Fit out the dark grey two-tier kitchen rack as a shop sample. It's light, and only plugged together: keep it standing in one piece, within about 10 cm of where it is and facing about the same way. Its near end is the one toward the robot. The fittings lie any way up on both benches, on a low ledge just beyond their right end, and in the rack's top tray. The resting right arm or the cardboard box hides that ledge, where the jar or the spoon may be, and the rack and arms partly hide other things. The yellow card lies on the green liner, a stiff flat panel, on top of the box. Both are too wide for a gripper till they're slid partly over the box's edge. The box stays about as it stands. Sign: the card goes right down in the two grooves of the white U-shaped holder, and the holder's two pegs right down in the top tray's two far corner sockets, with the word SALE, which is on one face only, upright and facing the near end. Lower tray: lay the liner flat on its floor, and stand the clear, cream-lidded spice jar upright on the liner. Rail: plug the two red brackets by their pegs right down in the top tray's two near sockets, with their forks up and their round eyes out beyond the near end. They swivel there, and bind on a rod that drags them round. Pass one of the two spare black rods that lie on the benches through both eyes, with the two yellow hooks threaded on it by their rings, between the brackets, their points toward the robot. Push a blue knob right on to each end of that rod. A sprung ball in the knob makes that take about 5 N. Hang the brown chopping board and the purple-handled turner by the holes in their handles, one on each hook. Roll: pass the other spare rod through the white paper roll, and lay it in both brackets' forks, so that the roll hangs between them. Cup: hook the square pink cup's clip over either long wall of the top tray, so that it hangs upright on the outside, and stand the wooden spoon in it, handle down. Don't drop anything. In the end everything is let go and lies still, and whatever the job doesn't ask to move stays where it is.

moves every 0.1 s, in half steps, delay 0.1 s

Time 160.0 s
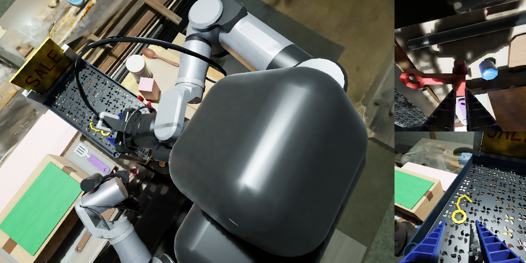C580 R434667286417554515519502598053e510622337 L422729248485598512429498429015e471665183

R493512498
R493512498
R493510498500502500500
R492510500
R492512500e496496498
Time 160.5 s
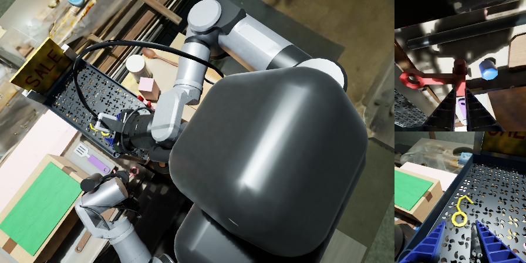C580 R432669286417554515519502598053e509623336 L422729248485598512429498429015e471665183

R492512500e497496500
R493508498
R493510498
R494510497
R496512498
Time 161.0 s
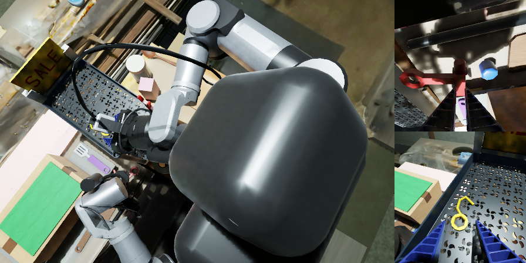C580 R430671286417554516520502598053e509623335 L422729248485598512429498429015e471665183

R499512499
R500512500
R500510497
R500510497
R500512497
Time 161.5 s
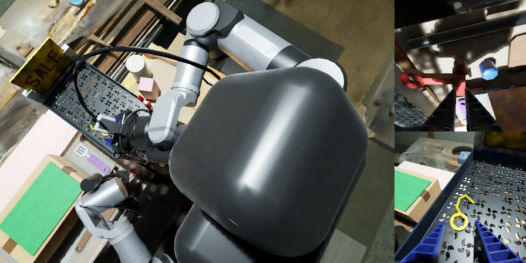C580 R429673286417554516520502598053e509624335 L422729248485598512429498429015e471665183

R501514499
R504516499
R500500500500500500500
hold
hold
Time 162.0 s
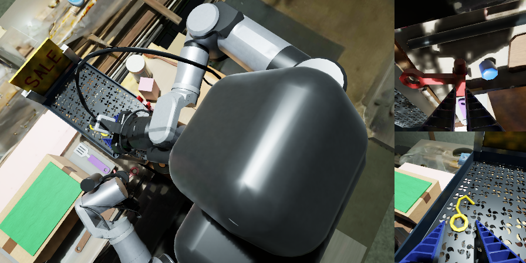C580 R429673286417553515519502598053e509625335 L422729248485598512429498429015e471665183

hold
hold
R500500500
R500500500500500500460
R500500500500500500460
R500500500500500500461
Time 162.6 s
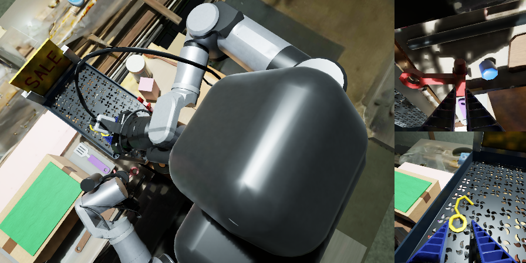C580 R429673286417553516520502598035e509625335 L422729248485598512429498429015e471665183

R500500500500500500471
R500500500500500500471
R500500500500500500471
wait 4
R503478500 L506486500506504500490
R507458499 L513470502514508501490
R507428502 L518446499524514502490
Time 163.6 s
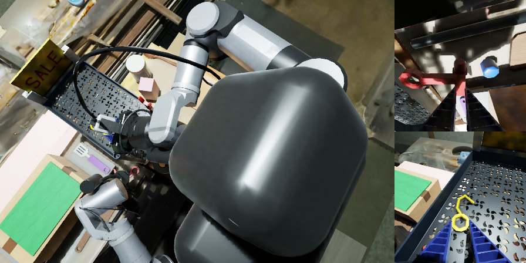C580 R430671286417554516520502598030e509623335 L423727249485598516428500431015e471664180

R511416506500502503490 L525430501530520503490
R516404526500508503490 L530410500539524504490
R524404541500510500490 L535400500545526505490
R526422552500512500490 L536396497545526505490e552482433
R529444555500514500490 L535394500545528505490e550482448
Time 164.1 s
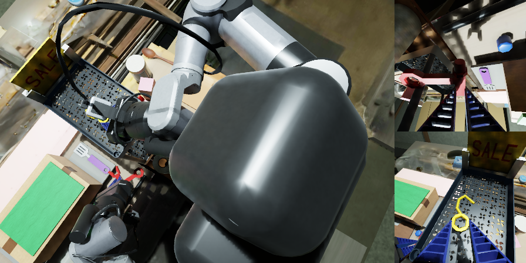C580 R435651293419555521525501597030e509613339 L432706250491586550414519452015e479660163

R525468545500512500490 L531396501548528505490
R517474530499508501490e516458518 L527398503548528505490
R509488516e509454513 L521404505548526502490
R500492506 L515406511550528501490
R500498500 L511410517554530499490
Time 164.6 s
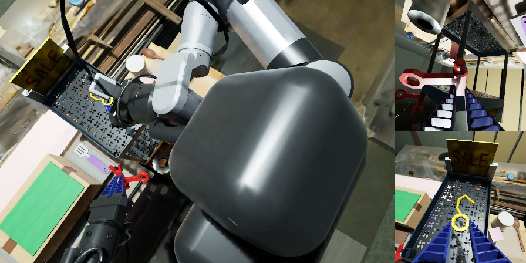C580 R440645301421556526533501594030e513604344 L441678253509554584405530491015e486657155

L506412524555530498490
Re500466500 L499416531557532497490
Re500458500 L493418537558534498490
R497498503 L490426539557532497490
L490430539553532495490
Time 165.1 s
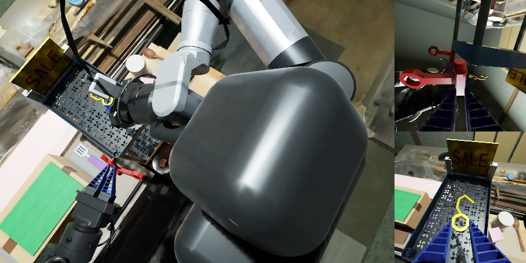C580 R440645301421556526533501595030e513599344 L443654261537506593409523535015e476661168

L493442534544528495490
Re500472497 L495452529537522496490
Re500466497 L495478521527516497490e456484543
R500496503 L495498515520512498490e461482528
L498522507507506499490
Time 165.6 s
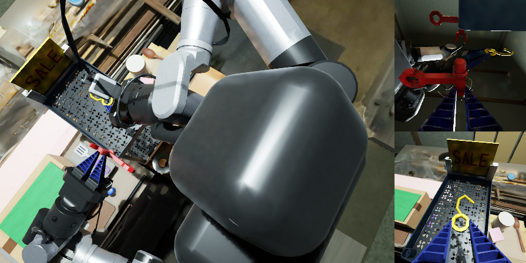C580 R440645301421556526532501595030e513595344 L442642268555475580419508559015e462661185

L500530503
L500520500
Re500486497 L500506503e493496495
Re500486497 Le495496494
hold
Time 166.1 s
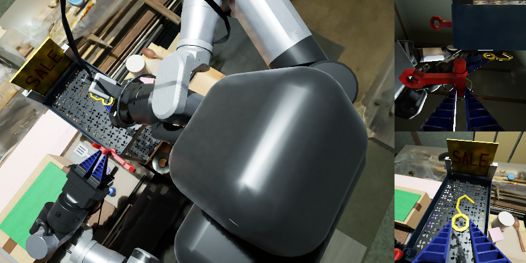C580 R440645301421556526533502595030e513593343 L442646269556473578420507560015e460659187

hold
hold
L499506499
L497510497
L499510499
L497510500497500500490e488490487
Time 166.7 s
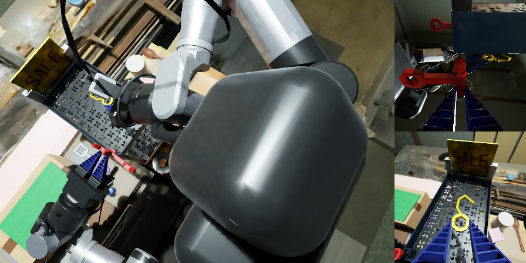C580 R440645301421556526532501595030e513593343 L441647268556473578420507560015e459659186

L497512500e487488482
L497512500
L500510500
L500508500
L501510499
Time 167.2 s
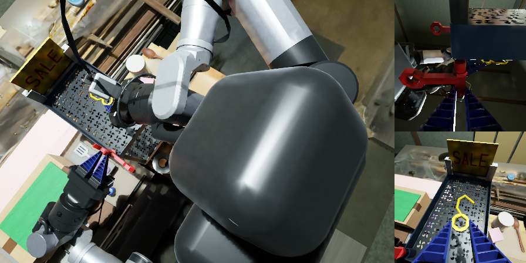C580 R440645301421556526532501595030e513593343 L441650268556474579420508560015e457657185

L503510500e493492490
L503510500e492490488
L501512499
L500512500
L500512500
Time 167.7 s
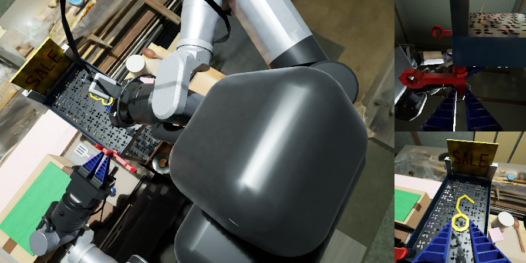C580 R440645301421556526532501595030e513593343 L441652268556474579420508560015e456656184

L503512500
L503512500e495494494
L503512500e493492493
L501514499
L501512499
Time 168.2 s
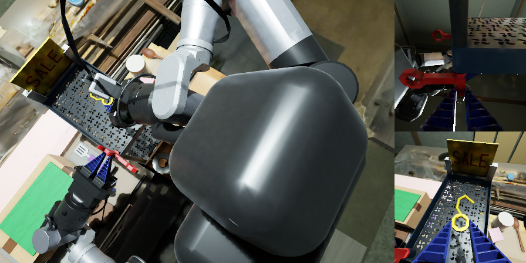C580 R440645301421556526532501595030e513593343 L441655268556474578420508560015e455655184

L500512500
L501510501
L501508501
L503508500
L503508500
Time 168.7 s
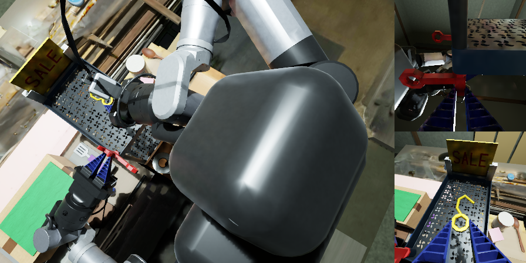C580 R440645301421556526532501595030e513593343 L441656268556473578420507560015e454655185

L503508500
L503508500
L503508500
L503508500
L503508500497500500520
L503508500497500500520
L503504500499500501516
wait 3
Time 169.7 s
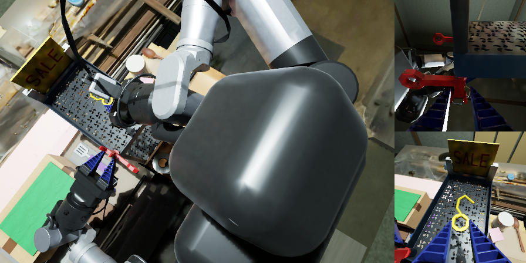C580 R440645301421556526532501595030e513593343 L442657268556475579420508560034e454654185

hold
L487506482
L474512466
L461516449496498501500
L456518440493498504500
L462512438478500517500
L473510441462502527500
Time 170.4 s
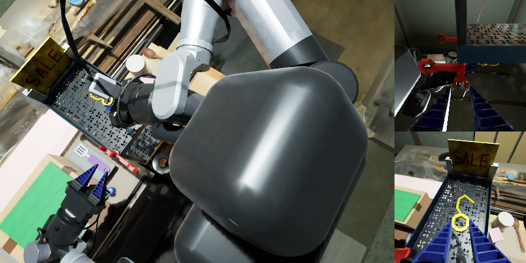C580 R440645301421556526532501595030e513593343 L434660257557481580420508559034e449649183

L483528437458502534500
L486552437455502536500
L484574436453502535500e490442439
L483588437455502534500e494446452
L488602437456504532500
